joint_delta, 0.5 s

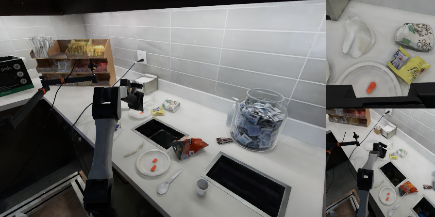R joints 48 140 120 -24 28 17, 460 405 50, 77 16 -62, 27 -96 10, 30. Camera -54 -352 575, 60 63 -49, 72 -69 -2

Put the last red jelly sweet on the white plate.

R499550492673499498506
